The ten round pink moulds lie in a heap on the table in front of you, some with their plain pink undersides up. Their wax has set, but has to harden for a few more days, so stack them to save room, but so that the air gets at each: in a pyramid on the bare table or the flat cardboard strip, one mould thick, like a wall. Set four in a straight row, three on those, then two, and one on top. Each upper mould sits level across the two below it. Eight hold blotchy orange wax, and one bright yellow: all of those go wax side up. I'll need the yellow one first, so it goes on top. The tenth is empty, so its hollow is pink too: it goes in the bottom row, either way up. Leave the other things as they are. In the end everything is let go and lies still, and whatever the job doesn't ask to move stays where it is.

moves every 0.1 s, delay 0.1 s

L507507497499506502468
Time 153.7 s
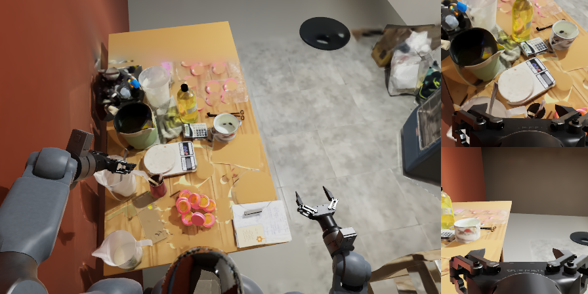C560 R584743350479527594598507520103e582754195 L424710357519583552594500466104e426607243

L514513495498511505468
L526525490495520508477e478504513
L534533487493527510493e474505521
L539536486493529511500
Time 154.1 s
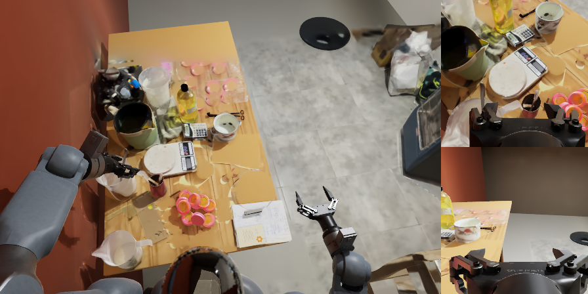C560 R584743350479527594598507520103e582754195 L432719354522589541581507442073e422607249

L540537485493530512500
L540539484492531512500e496503541
L539539484492531513500e495506545
L540536486493531512500
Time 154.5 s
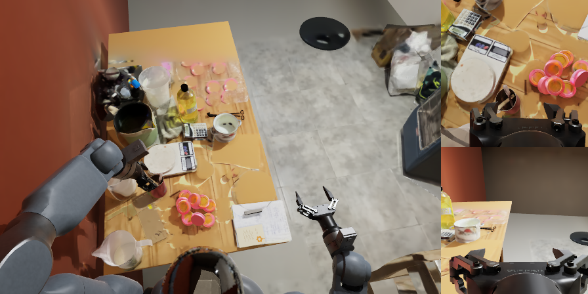C560 R584743350479527594598507520103e582754195 L447734348518596522545511411072e422608265

L540537486493531512500
L537536487493529512500e518511550
L535534487493528511500e514515550
L528524491495521507500
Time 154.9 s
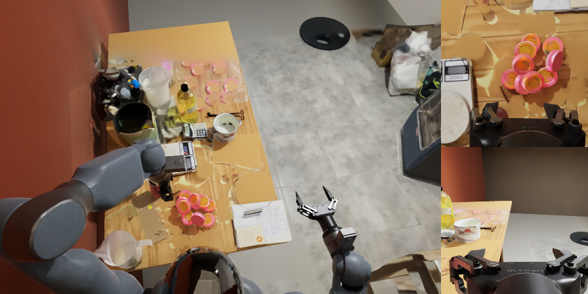C560 R584743350479527594598507520103e582754195 L461748343507600506501506400072e427611282

L520517494496514505500
L509508498498507503500e498508516
L503502500e489505508
L502499500
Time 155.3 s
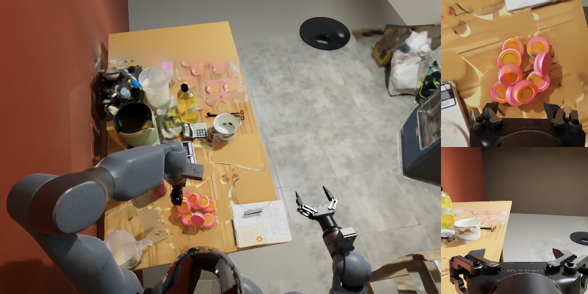C560 R584743350479527594598507520103e582754195 L465752342502600502488502401072e431614291

hold
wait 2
L502501498500506501500
L504501496500512502500
L508503492500521504500e494506509
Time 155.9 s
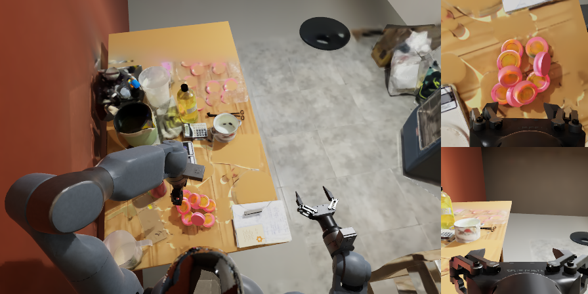C560 R584743350479527594598507520103e582754195 L466752342501600502480502402072e430615292

L510504489500529506500e493508512
L513505485499532506500
L512505485499533507500
L511506485500533507500e505505510
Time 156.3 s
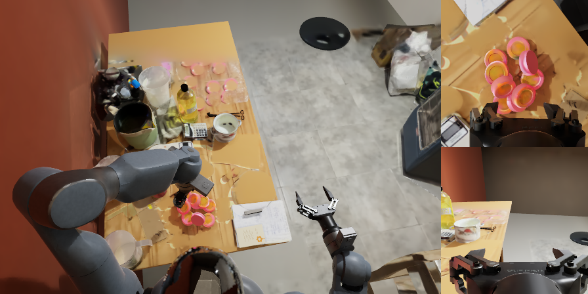C560 R584743350479527594598507520103e582754195 L470753340492600504438498422072e431617295

L511506486500534507500e499507512
L513506484498534506500
L512505485499533507500
L510505485500533507500e505505509
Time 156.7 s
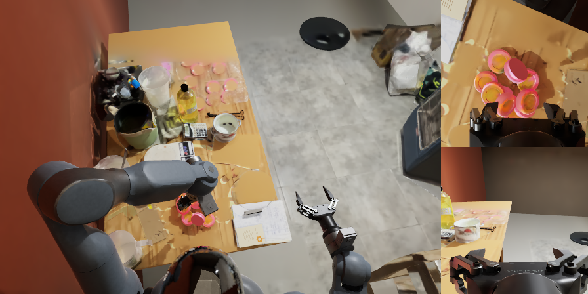C560 R584743350479527594598507520103e582754195 L475755337485598510408490461072e434618298

L511505485500534507500e499509513
L511506483498534507500
L511506484499534507500
L510506486500532507500e503508512
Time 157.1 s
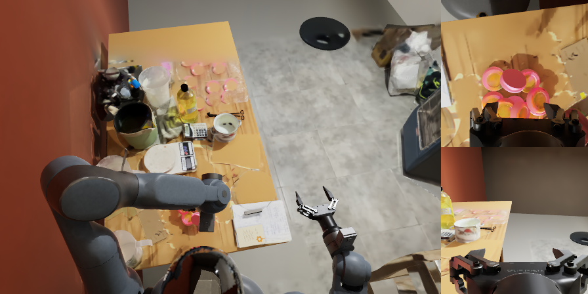C560 R584743350479527594598507520103e582754195 L481756333482597519403480510072e436620302

L509505486499530507500e497512517
L507505487498522504500
L505503491499515503500
L502502494499508502500e494509511
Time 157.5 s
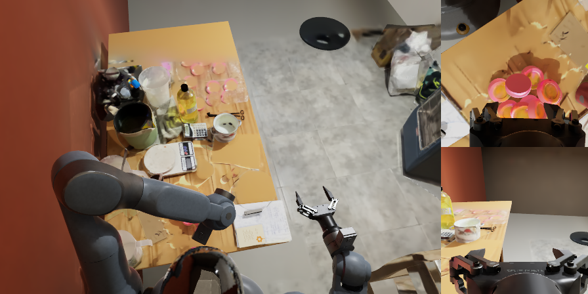C560 R584743350479527594598507520103e582754195 L485757330483595524413473542072e437623306

L500502496e493509511
L499502497
hold
hold
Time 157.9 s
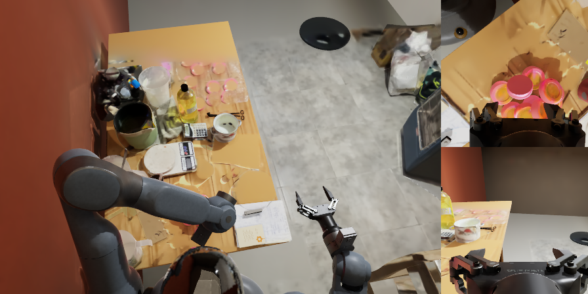C560 R584743350479527594598507520103e582754195 L485758329482595524414473544072e435626309

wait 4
L497508499
L493517498501500500500
L488528498e495525526
L487533498e493533533
L490531498
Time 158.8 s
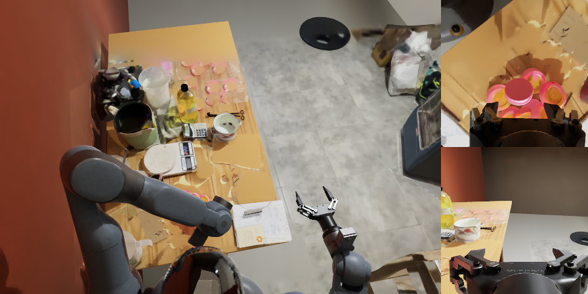C560 R584743350479527594598507520103e582754195 L482767330483595526414473544072e435632315

L493525502
L496518504e492525519
L497514505e487528520
L500509502500499499469
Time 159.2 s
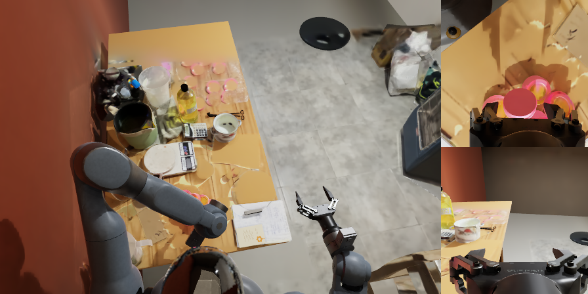C560 R584743350479527594598507520103e582754195 L480775331482595525415473544072e433641323

L500503501500499499469
L500500501500499500479e492509505
L500500500500500500488e494509505
L501501499500500500487
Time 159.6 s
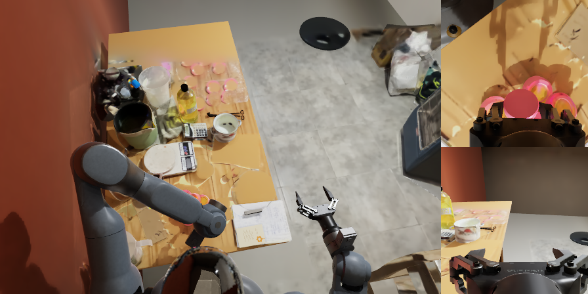C560 R584743350479527594598507520103e582754195 L480776331483595525414473544055e430645325

L500500500500500500487
hold
hold
hold
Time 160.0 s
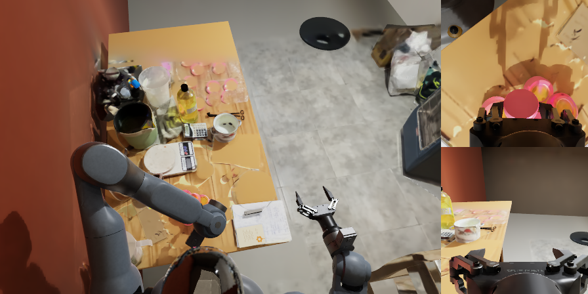C560 R584743350479527594598507520103e582754195 L480776331483595525414473544055e430645325

hold
hold
hold
R494500502502500494469 L500491500
R488500505504500488469 L500481500
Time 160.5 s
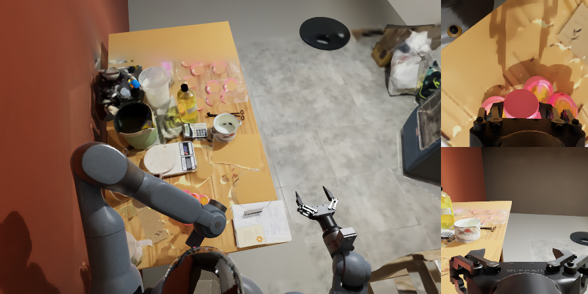C560 R584743351481526595598503519095e583753194 L480775331483595525414473544055e428644324

R475500508507499480477e509486490 L502471502501508498490
R468500511510499473493e513485491 L503466503503516497490e464486481
R460502511510498470500 L515471515504524495490e465493485
R459501512511498470500 L528480527504529494490
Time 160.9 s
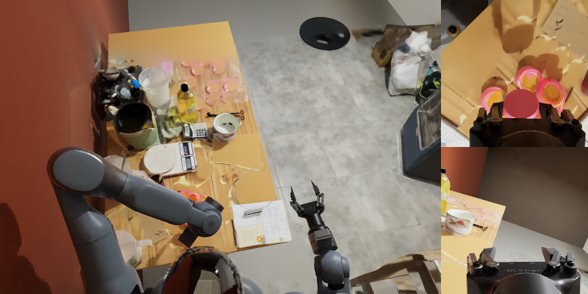C560 R574743355490518598592463516072e586750194 L483763334493595531425475561055e418641319

R458501512511497470500 L534485535504529494490
R460501513511498469500 L537488539504529494490
R462503513511499469500 L538489540504529494490e482511500
R462504513511499470500 L538489539504529493490e488507499
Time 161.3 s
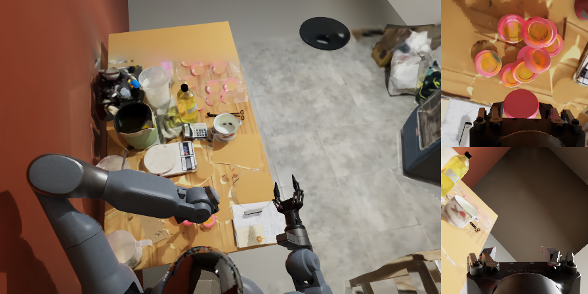C560 R558741360494502600564423506072e594749199 L500757349518592535459475588055e408646318

R471504508512488479500 L535483538500527495490
R479505503513477488500 L533481534496525496490
R493508501513474491500 L536474533489523496490e526483501
R496510500513472493500 L535472528481522499490e551472502
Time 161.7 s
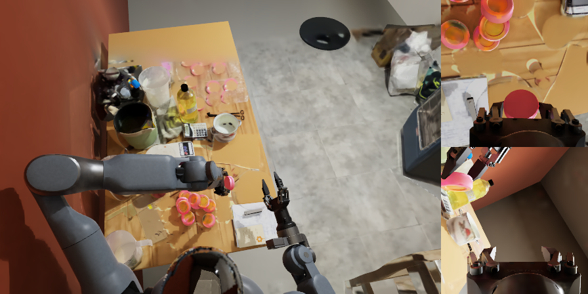C560 R545741360464484592545411502072e604746209 L516751360536592517496484599055e410647320

R499507501513473493500 L533465531482523501490e562480509
R499509502512474493500 L533462533482523500490e565499517
R499507503508481496500 L526469529486517500490e553510518
R502506505505489497500e517492531 L518479525492510500490e538515516
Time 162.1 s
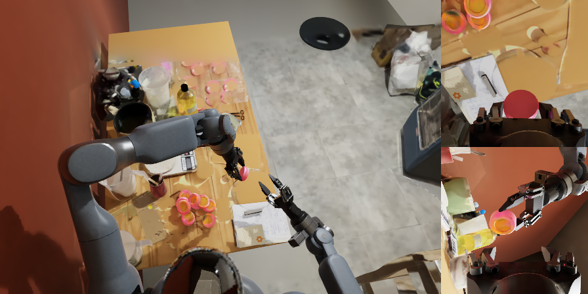C560 R543742359432473568538408501072e613743222 L528740366535592482527509596055e427644324

R500504501503494498500e514489518 L509489515497503499490
R502504501 L504496507
R500503500 L501499502
hold
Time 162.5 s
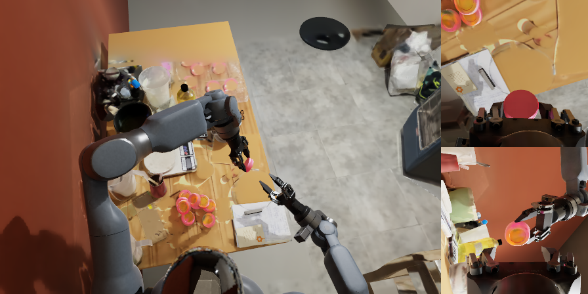C560 R543742360429472564537407500072e616742228 L530738370535591479529511595055e434647327

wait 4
R492497503499502500500
R485493506499503501500
R475487509499502502500e503500510
R472486514499502501500e502502516
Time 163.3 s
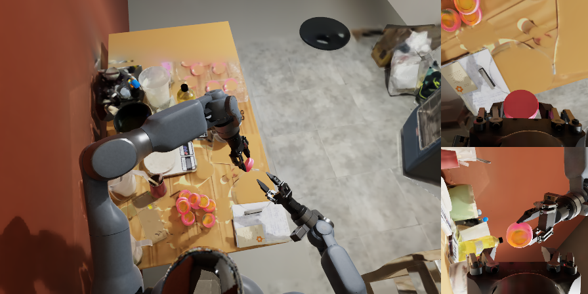C560 R538741363431473568537407501072e615743229 L530738370535591478529511595055e434647327

R475487513
R481489513
R488492512
R491493510
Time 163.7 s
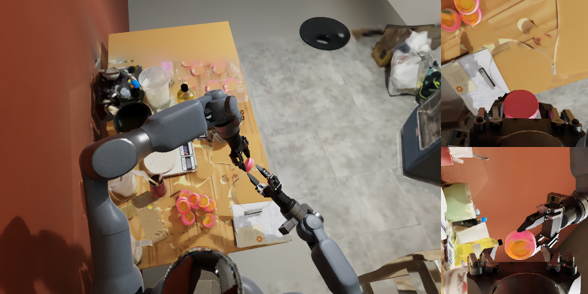C560 R530737368431474568537407501072e615745234 L530738370535591478529511595055e434647327

R495497505500500501469e503498508
R498499502500500501469e505495506
R500501501500500500479
R500501501500501500489
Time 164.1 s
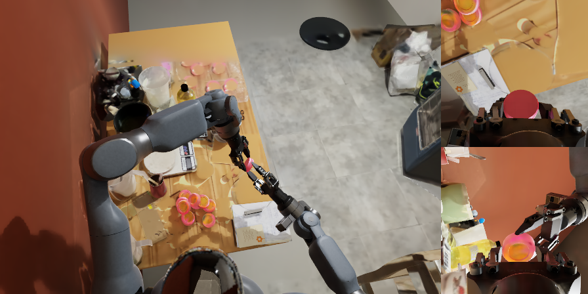C560 R529736369431473567537407501052e615745237 L530738371535591479529511595055e434647327

R500501501500501500490
R500501500500500500490
hold
hold
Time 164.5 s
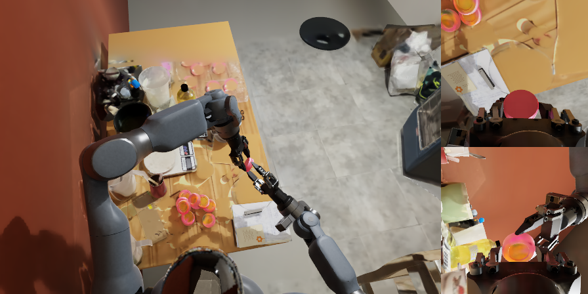C560 R529736369432473568538407500052e615745237 L530738371535591479529511595055e434647327

L500499499500500500518
L500499499500500500518
R506503495 L495489502500500500514
R511505490 L490480506500500500505e492497497
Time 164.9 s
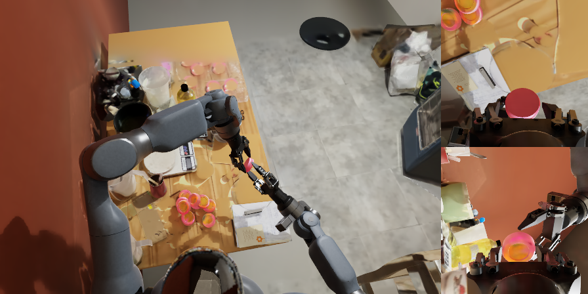C560 R529737368432473568538407501052e616743237 L530736369535591477530512595071e432645326

R510509497498499491490e518475499 L476487501505496503500e477486488
R506511506496498482490e523467508 L465499490509491507500
R503509514495496474490 L453516471511490511500
R500513518493495469490 L448527462512489512500
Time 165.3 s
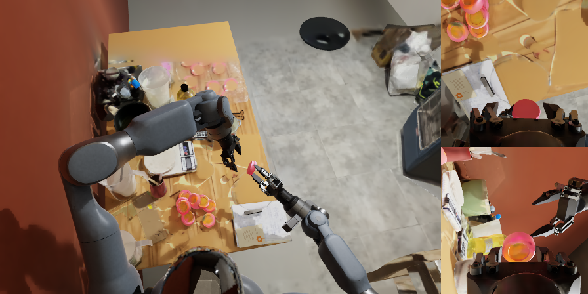C560 R532745370425495566514401508052e622735240 L517734368529595493517502599072e424638318

R502511520494496468490 L445532457511489513500e481463459
R501511520494495468490 L446531457511489513500e496459456
R500512520494495468490 L442530462513488514500
R500510522494495469490 L442531461513488514500
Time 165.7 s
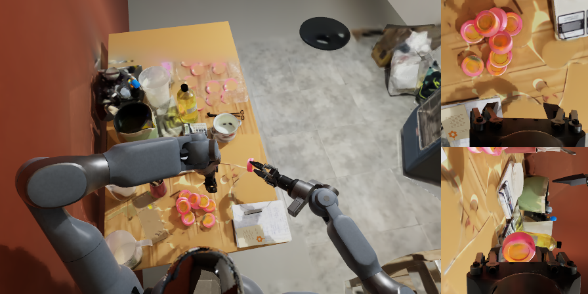C560 R533753379430539560464408517052e624728254 L495746353511598515497486599072e419625303

R500512522494495469490 L447530461511489513500e523470467
R500511523494495469490 L449527463511490512500e544465463
R500512523494495468490 L458518476510492510500
R500512524494495468490 L470514480505495507500
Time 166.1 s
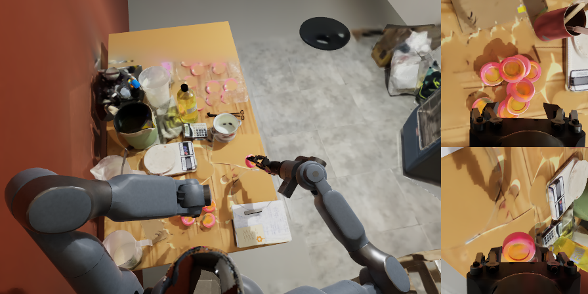C560 R533762387454574550424438521053e617728277 L477756339492595530485469594072e426616293

R501513524493495468490 L486507492503498503500
R501514523493495468490e469472566 L495502498e507497496
R501514521493495470490e469467558 Le504498497
R505515519493496471490
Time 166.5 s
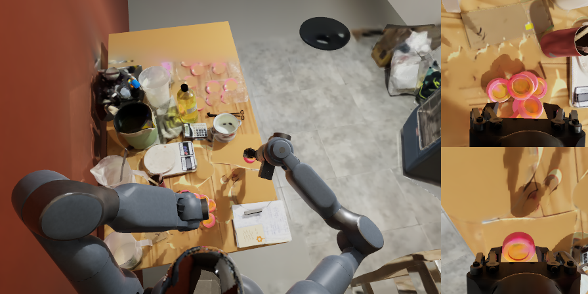C560 R534769396491591540403482518053e605722301 L473758337489594532485467593072e431615291

R503520513496498482490
R501525509499499493490e491490512
R504526503e502489503
R504522501
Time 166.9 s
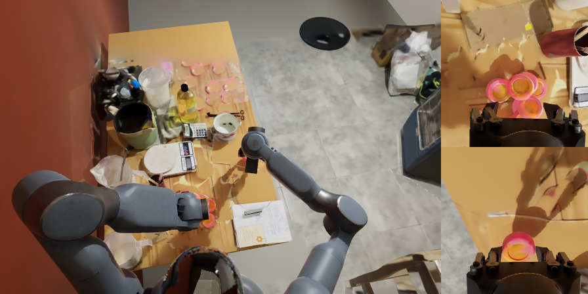C560 R534779399505593537401499516053e597717311 L473758337489594532484467593072e431614291

R503516500
R501514499e502489502
R500507500e503486503
R502504499
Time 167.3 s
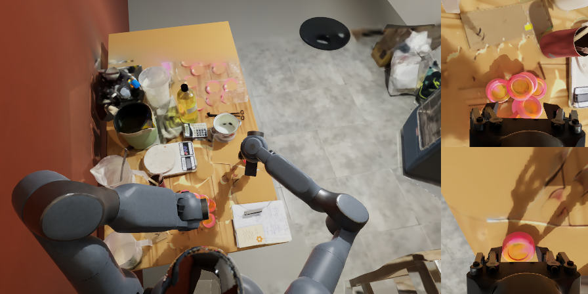C560 R534783400506592538401499516053e598715311 L473758337489594532484467593072e431614291

R502504499
R502504499
R502504499
R502504499
R502504499
R502504499
R502504499
R502504499
R502504499
R502504499
R502504499
R502504498499501500516 L496506502499494498500
R502503498499501500516 L492512504498489495500
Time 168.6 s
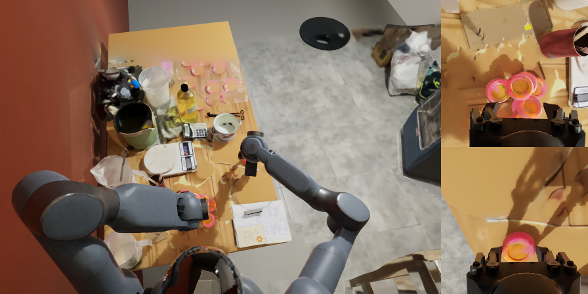C560 R534783400506592538401500516055e598712312 L473759337489594531481467593072e430615293

R500494495499500500512e504480502 L488520507497485493500
R498483494e507471503 L486525509497482491500
R500471493 L490527509498489495500e488521529
R498469490 L495527508499497499500e494523532
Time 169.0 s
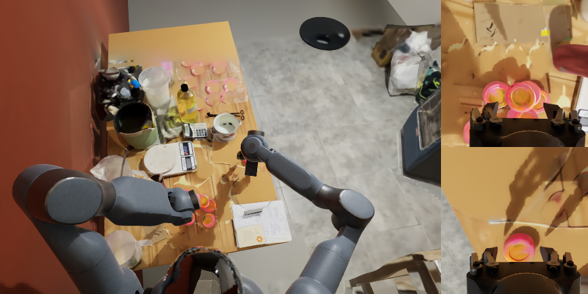C560 R534779397506593536401500517067e600706312 L467768341492596527460472587072e427620300

R497473491 L500523506
R496477494e505471500 L500517505
R498487496e504469501 L500509504500500500469
R501493500 L500503502500500500469e490509508
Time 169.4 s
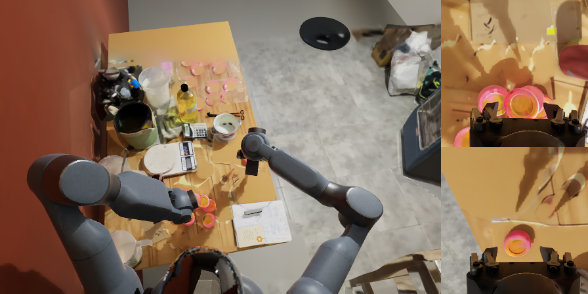C560 R533770395506593537401499517067e602699312 L467775343493596526460473588064e426626307

L500501501500500500478e489507505
Re500494500 L502501500499500500487
Re500494500 L501500500499500500487
L501500500500500500487
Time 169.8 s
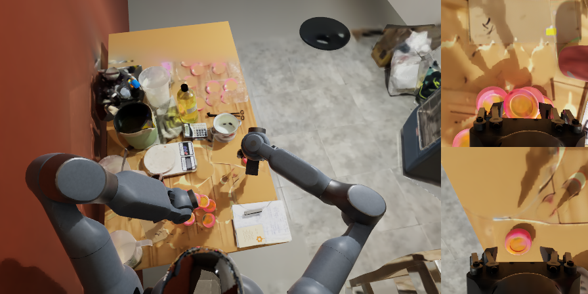C560 R534770394506593537401500517067e602695312 L466775343492596526460473588055e424628309

hold
hold
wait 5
R506495493 L501490500
R511490487 L501480500
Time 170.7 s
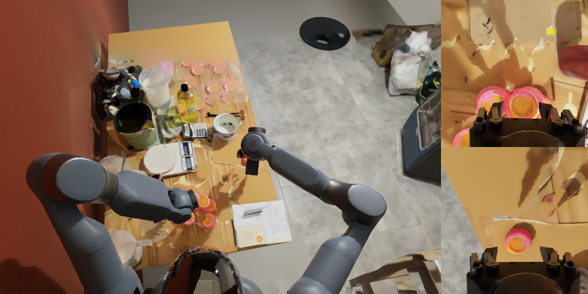C560 R534770393506593536401500516067e604693310 L467774343492596526460473588055e423626307

R520480478 L500473501498490498490
R524473471e526472472 L499471500496481497490
R529468466e529467464 L508472513497474495490
R532467463 L517476521496470494490
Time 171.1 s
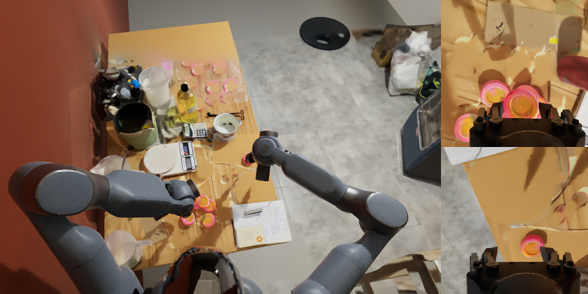C560 R544760382506593536401499517067e613687300 L467764342492598518438481576055e424622301

R529470464 L523482530495469495490e528496503
R525472467 L527487535495468495490
R518478477e514482470 L528492537496468495490
R512485485e508481478 L527493537496468495490e520514521
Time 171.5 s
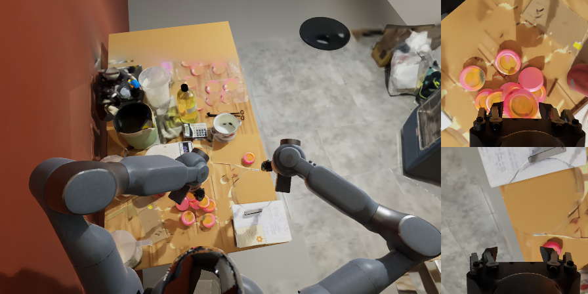C560 R555749369505593536401499517067e622681287 L477759353494600505408493540055e434622303

R507493492 L527495536495468495490e512519525
R503498498 L530498534494468494490
L529498536495468495490
Re498486498 L527498537496468495490e506524525
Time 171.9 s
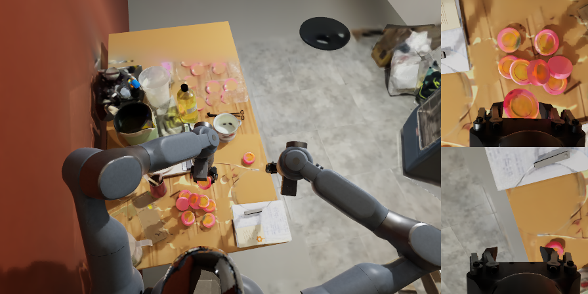C560 R557748367506593537401500517067e624676283 L488759364503600494400502492055e442629313

Re497483498 L527498537496468495490e495529528
R501498501 L530499533494467493490
L530499533494468493490
L528499534495468494490
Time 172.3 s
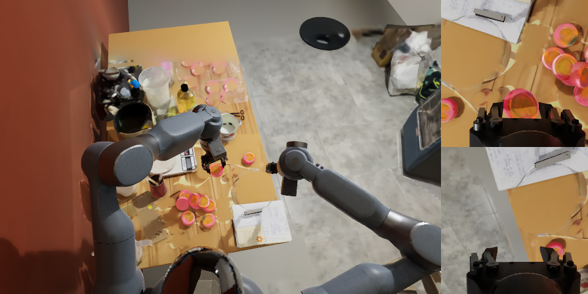C560 R557748367506593537401500516067e623673282 L499759376515598489416507446055e443640322

Re497484498 L527504532495468495490e494533523
Re497482497 L527508530494468494490e491536523
R503499500 L526515527493467493490
L523519527494468494490
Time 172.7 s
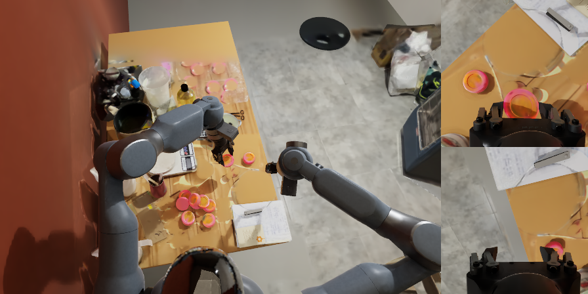C560 R557747367506593537401500516067e623670282 L510763386528595491453506412055e442653330

L521522523495471495490e494533515
L517523520495472495490e490533514
Re497486498 L512525513496483496490
Re496485499 L505527507499494499490
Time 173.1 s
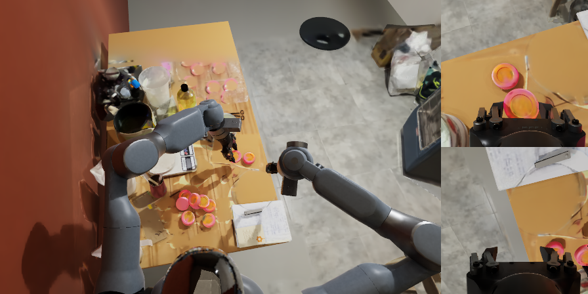C560 R557748367505593537401499517067e622669282 L518773393537593497488501401055e441664335

L503524504
L500521501e494521506
L499517502e492520505
L500513501
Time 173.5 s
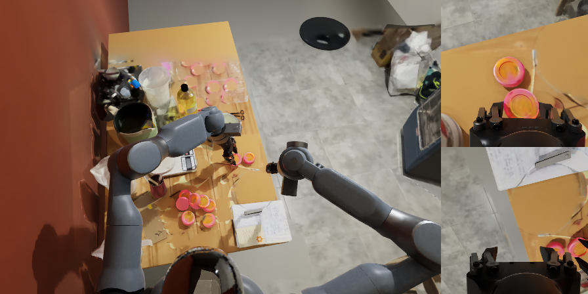C560 R558747367506593537401500517067e622667281 L519783394537593497489501401055e441671338

Re497491500 L500505502
Re497492500 L499501502
L499501502
L499501502
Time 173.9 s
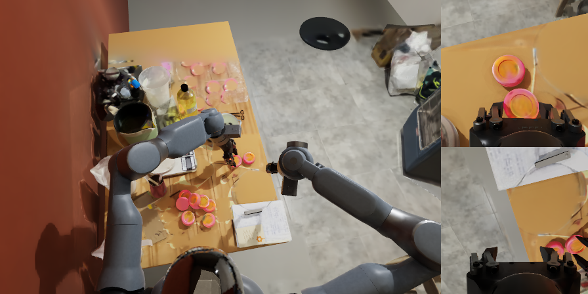C560 R558747367506593537401500517067e621665281 L519784394537593497489501401055e441674338

L499501502
L499501502
L499501502
hold
hold
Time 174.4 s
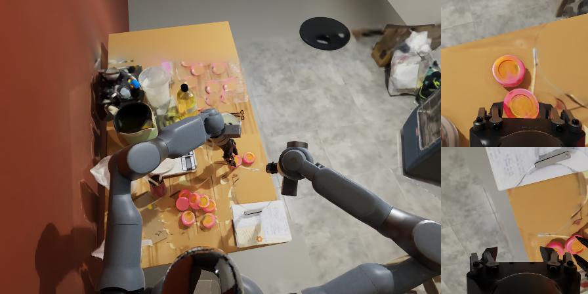C560 R557748367506593537401500517067e621665281 L519784394537593497489501401055e441674338

hold
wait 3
L499500501500500500516
L498500501500500500516
L494489501500500500512
